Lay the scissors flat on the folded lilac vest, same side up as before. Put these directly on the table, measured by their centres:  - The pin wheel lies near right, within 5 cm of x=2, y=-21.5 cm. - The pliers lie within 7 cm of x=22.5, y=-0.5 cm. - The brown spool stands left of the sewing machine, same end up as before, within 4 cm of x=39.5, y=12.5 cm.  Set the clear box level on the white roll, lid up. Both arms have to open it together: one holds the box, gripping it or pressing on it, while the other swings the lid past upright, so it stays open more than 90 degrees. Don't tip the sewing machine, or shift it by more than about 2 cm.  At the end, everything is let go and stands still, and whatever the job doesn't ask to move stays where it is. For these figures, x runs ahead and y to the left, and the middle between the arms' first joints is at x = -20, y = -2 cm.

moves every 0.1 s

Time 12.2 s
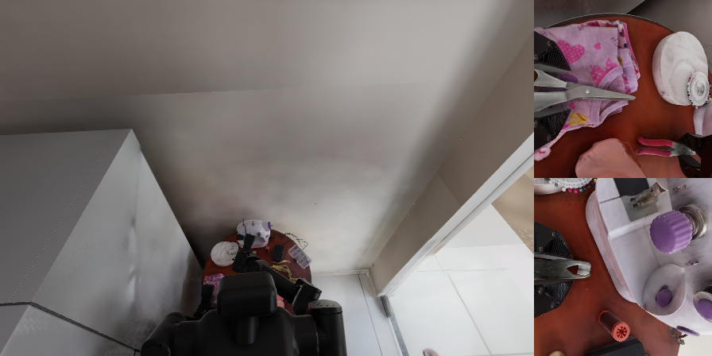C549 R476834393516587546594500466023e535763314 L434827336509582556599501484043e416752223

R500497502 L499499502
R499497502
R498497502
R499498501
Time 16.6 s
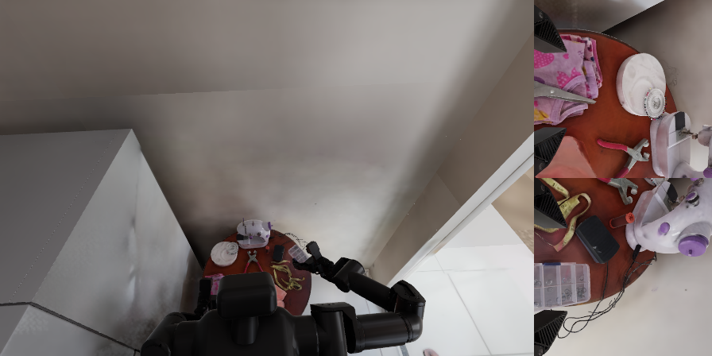C549 R539814386455568558580501561089e611720293 L435811344502576565600500497083e421753222

R534506496501488500500
R535506497501490499500
R521504499500494499500
R516503499500495500500
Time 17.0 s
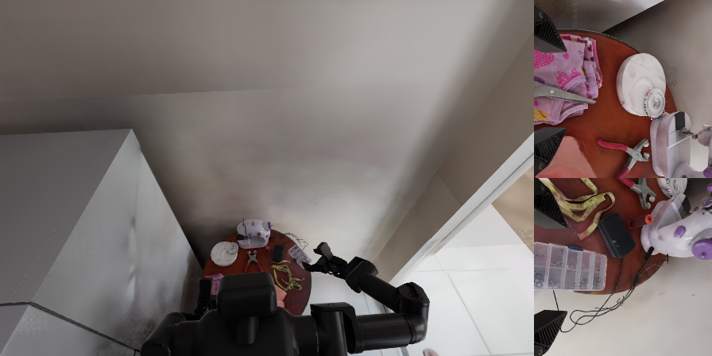C549 R549816385448568552571501570089e612717292 L435811344502576565600500497083e421753222

R515501499501494501500
R518502499501495500500
R515503498500496499500
R511502499500497500500
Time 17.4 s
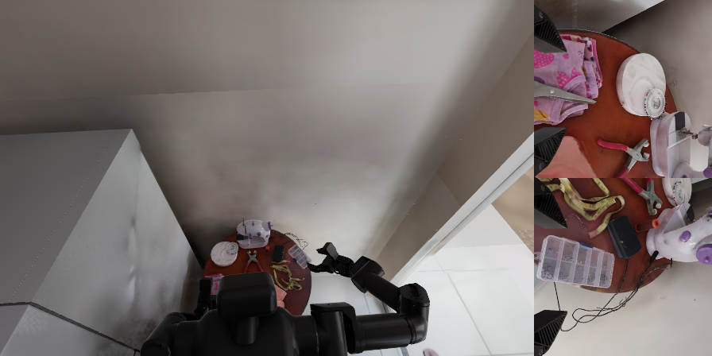C549 R555817384444567548566501575089e612717291 L435811344502576565600500497083e421753222

R509501499501497500500
R509501499501497500500
R508502498500497500500
R508502499500497500500
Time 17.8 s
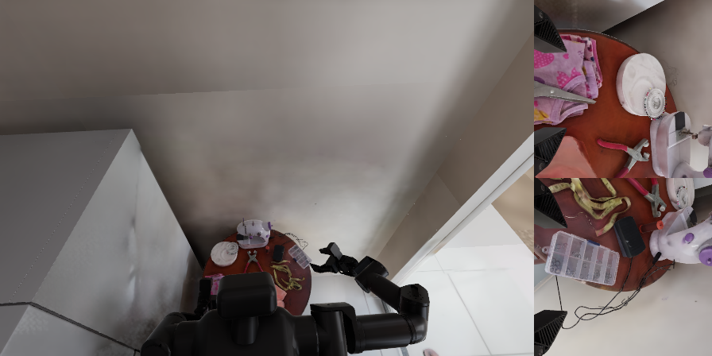C549 R558817384442567546563500578089e612717291 L435811344502576565600500497083e421753222

R505501499
hold
hold
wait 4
L500502504e502504504
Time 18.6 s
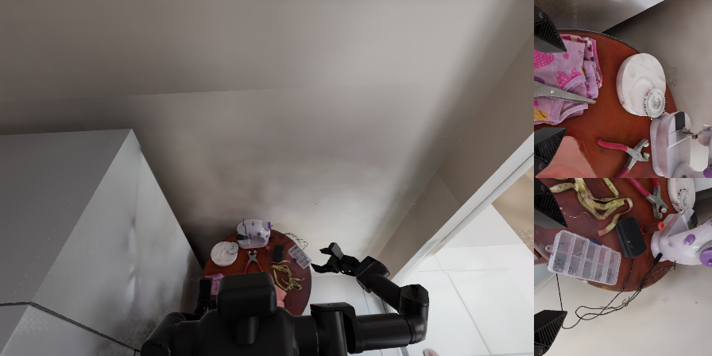C549 R559817384442567546562500579089e612718291 L435811344502575566600500497083e421754224

L500508514500502500500e503512513
L501515528501504501500e504522526
L502518543502506501500e505529539
L505519554502508500500e507533551
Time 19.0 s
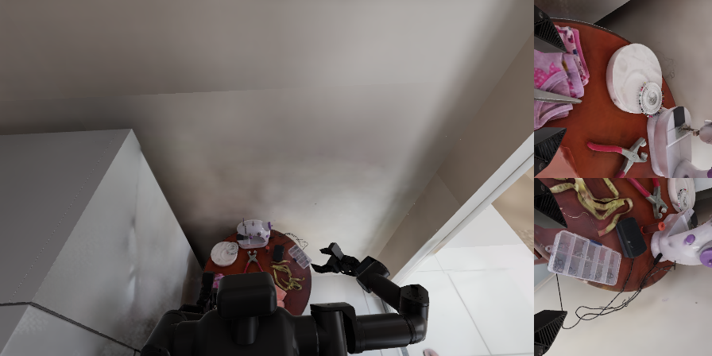C549 R559817384442567546562500579089e612718291 L436818356506575566600500490083e423761234

L506516564502508500500e507533561
L508510570502508500500e507529568
L509503573502509500500e507523572
L510496571502509500500e507516572
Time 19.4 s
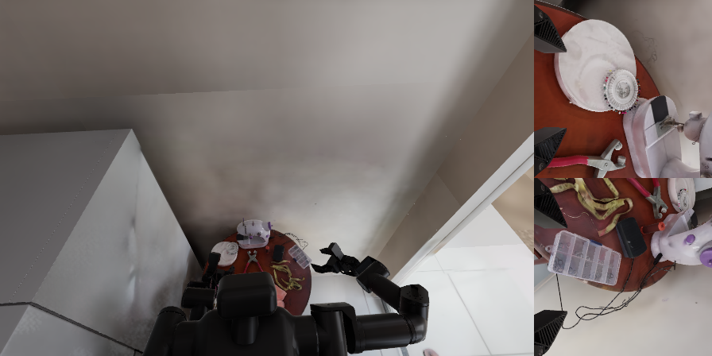C549 R559817384442567546562500579089e612718291 L440823380515575565597500478083e427772258

L510490565501508500500e507509568
L509487556500506500500e506503560
L507486544500505500500e504500547
L505489527501503500500e502499528
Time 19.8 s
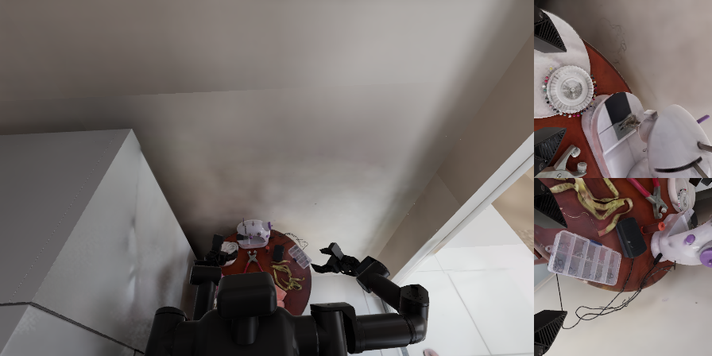C549 R559817384442567546562500579089e612718291 L443819399520575564595500469083e429773279

L502495512e501499511
L501500503
hold
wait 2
L502508504497502501500
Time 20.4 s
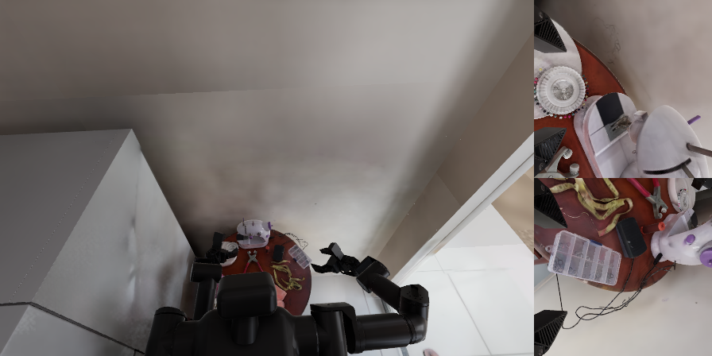C549 R559817384442567546562500579089e612718291 L444819401521575563595500469083e429773282

L503516509494504502500
L502517512494504503500
L501513512495503502500e482495524
L502511509496502501500e481495520
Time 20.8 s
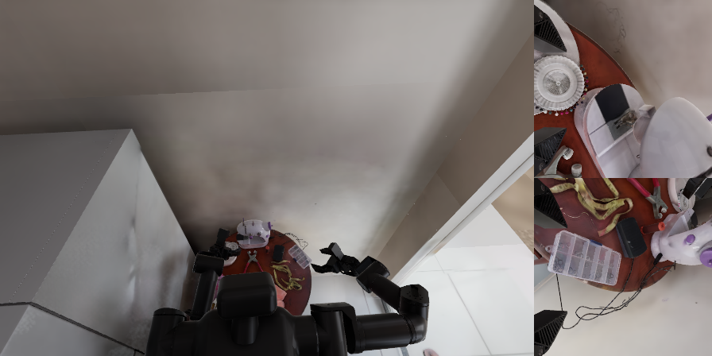C549 R559817384442567546562500579089e612718291 L446826405523580556593499464083e426772290

L495509508497502503500
L498507505498502502500
L500507504
L500507503
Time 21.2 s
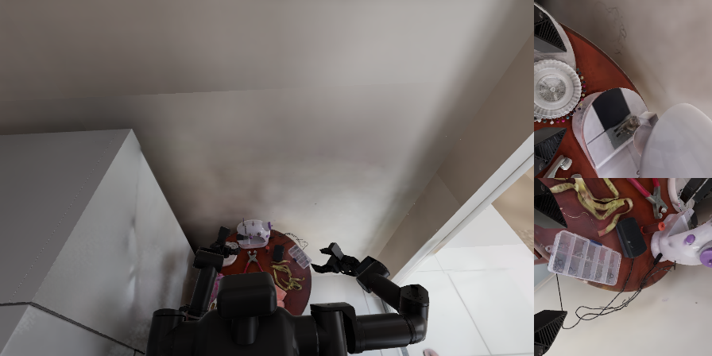C549 R559817384442567546562500579089e612718291 L446829407522581554593500462083e423771294

L500507502499500501500e490497507
L501507503e488497508
L496504503
L496502501
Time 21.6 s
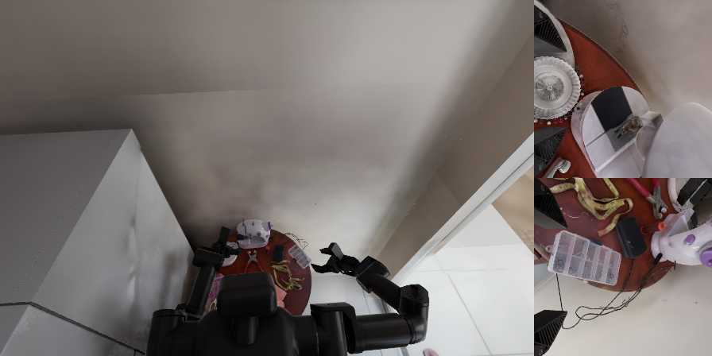C549 R559817384442567546562500579089e612718291 L447831407522582553593500462083e420770296

hold
hold
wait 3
L500500501499500500460
L500500501499500500460
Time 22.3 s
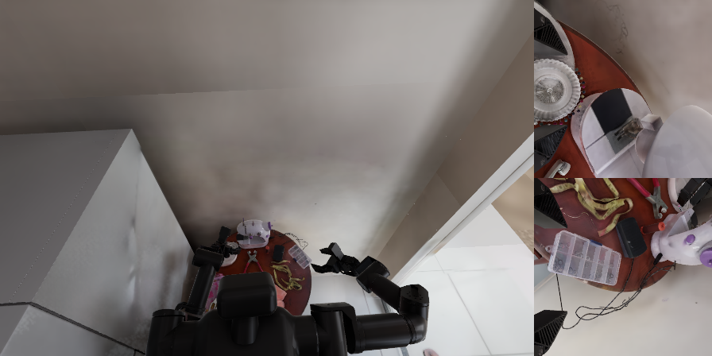C549 R559817384442567546562500579089e612718291 L446830408521582553593500462072e420770296

L500500500500500500460
L500503497499500500460
L500502497499500500460
L500502498499500500460
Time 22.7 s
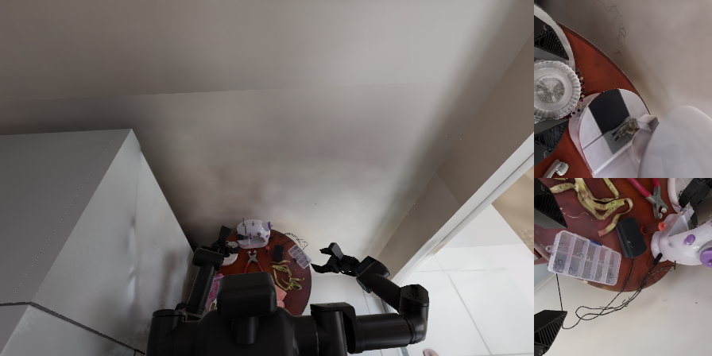C549 R559817384442567546562500579089e612718291 L446830408521582553593501462067e420770296

L498489490500499499490
L495476481502499499490
L507474481504501499490
L520478482503502499490
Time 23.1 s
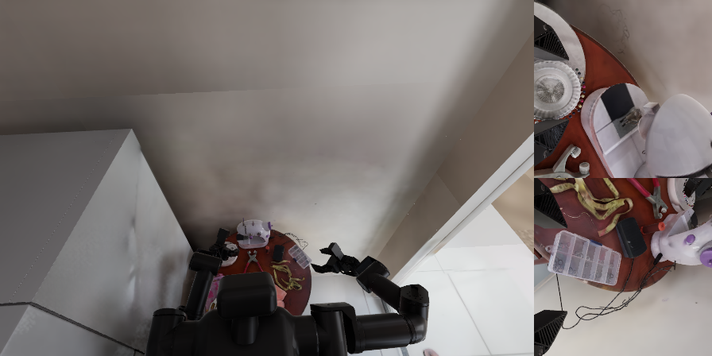C549 R559817384442567546562500579089e612718291 L447824401522581554593500462067e419771290

L527482482502503499490
L532485486503504499490e501502491
L534490489503504499490e502501493
L534493489502505500490
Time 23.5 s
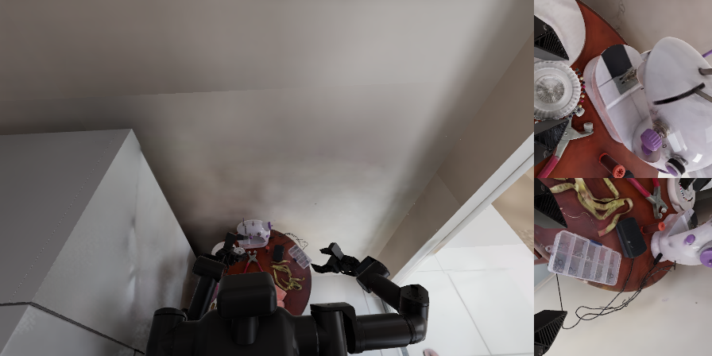C549 R559817384442567546562500579089e612718291 L459820394526580554590500457067e420772286

L524494494502503500490
L526493494502503499490
L530493492502504499490
L538492488502505499490
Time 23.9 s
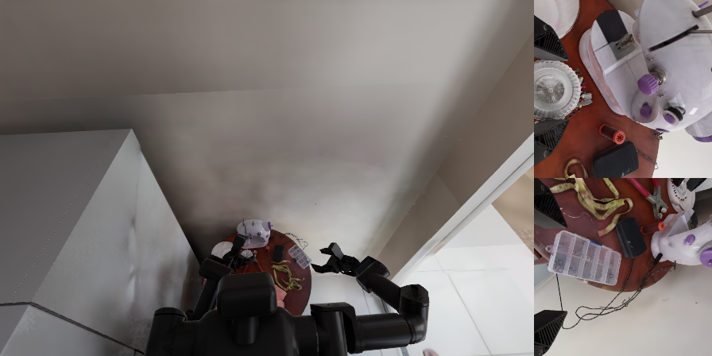C549 R559817384442567546562500579089e612718291 L470819389529580553588500453067e423773285

L525493493501503500490e501500501
L525494492501504499490e498500502
L525493492503505500490
L534493487502506500490
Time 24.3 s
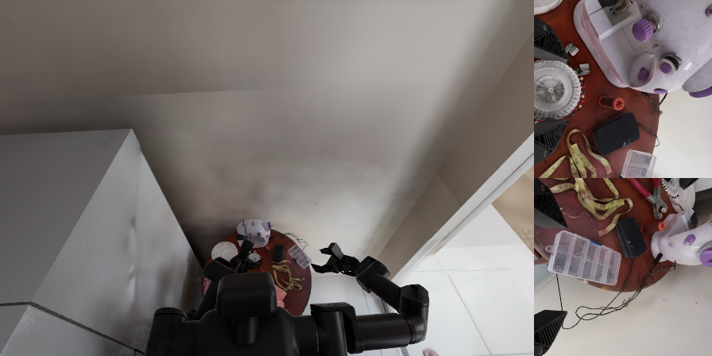C549 R559817384442567546562500579089e612718291 L481818384532580551585500447067e424773284

L525495490501504500490
L525494491502504499490
L527495488502506499490
L534496482501507499490e499500502
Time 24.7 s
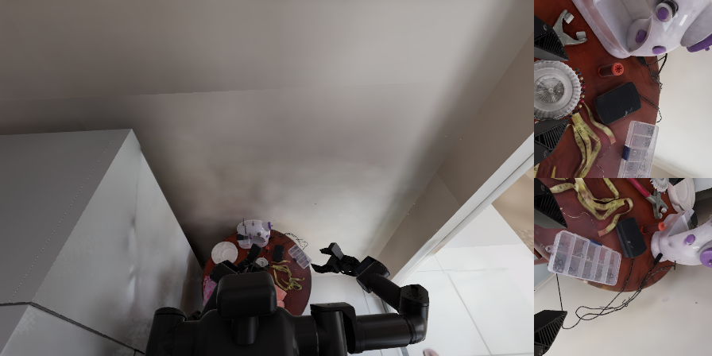C549 R559817384442567546562500579089e612718291 L492818377536579549581499441067e426773283

L523495490501505500490e497499504
L520496491502505500490
L525497487502506500490
L531498480501508500490
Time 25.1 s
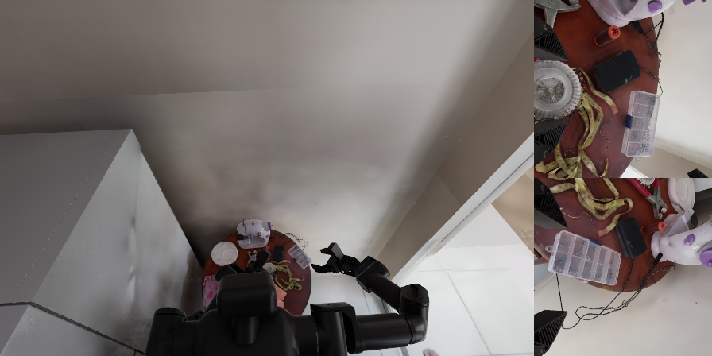C549 R559817384442567546562500579089e612718291 L501819370540580545575500434067e426773283

L521497488501505500490
L521497488501505500490
L526498485501507500490e498499508
L531499480500508500490e498499510
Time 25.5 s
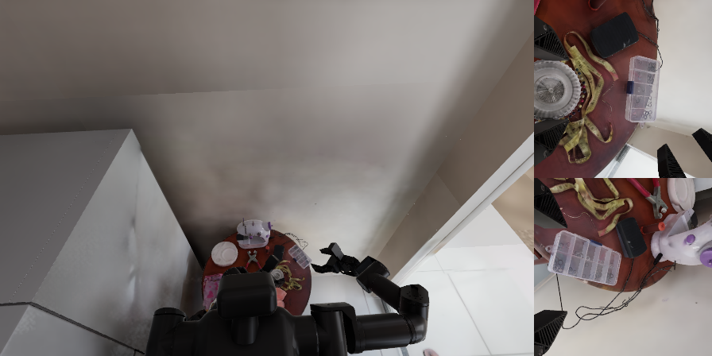C549 R559817384442567546562500579089e612718291 L511819362544580541569499428067e428773284

L518498491501505500490
L519498489502505500490
L526499484501507500490
L531500479500508500490
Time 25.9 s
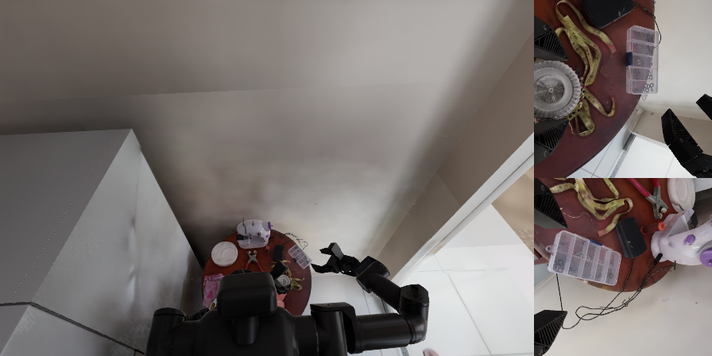C549 R559817384442567546562500579089e612718291 L519820354546581537562500422067e428773286

L522497489501505499490
L521500488501505499490e501498510
L525503484501506500490e502498512
L527505481501508501490
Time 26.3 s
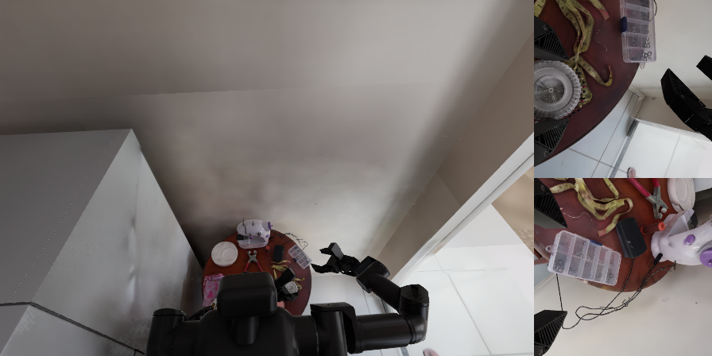C549 R559817383442567546562500579089e612718291 L528822346549581532555500417067e430772288

L520501489501505500490
L516507490500503500490
L514514489500503501490
L513517487500503501490e500499505
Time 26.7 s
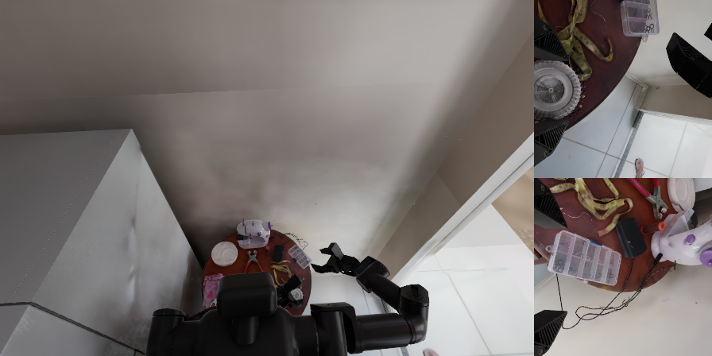C549 R559817383442567546562500579089e612718291 L534827340550582528551499414067e432772289

L511512490e499499506
L506510495501501501490
L504509498
L504507500
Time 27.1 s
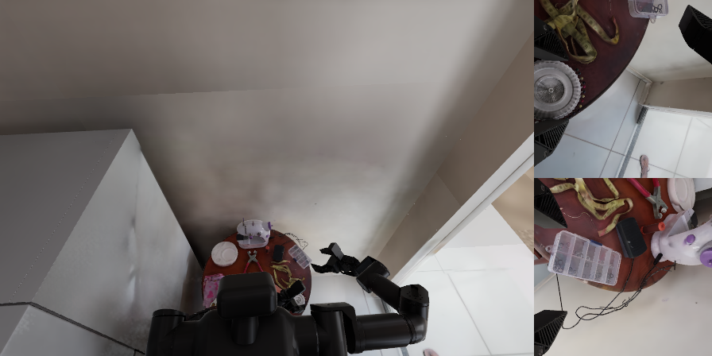C549 R559817383442567546562500579089e612718291 L536833337549583527549500413067e432772290

L504505502
L503504501501501499490e496498508
L503504500e496498509
L500505504
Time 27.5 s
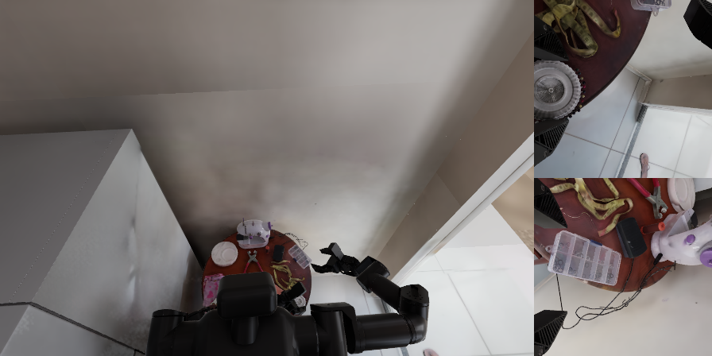C549 R559817383442567546562500579089e612718291 L537835335550582527548500412067e431771291

L501505503
L502502502
L500500502
L500500502
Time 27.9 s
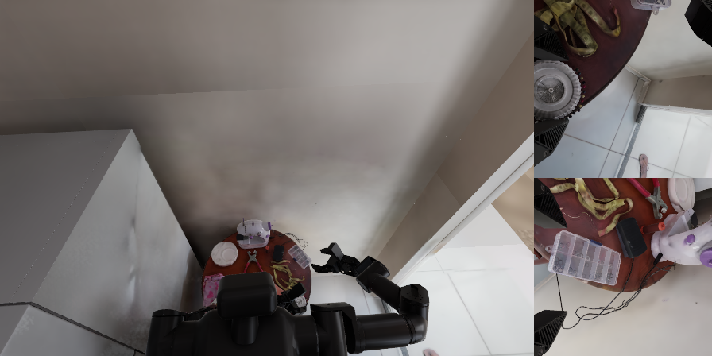C549 R559817383442567546562500579089e612718291 L538836336550582528548500412067e431771292

L500500502
L500500502
L500500502
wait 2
L500499503500500500514
L500498503500500500508
L500484504501500500506
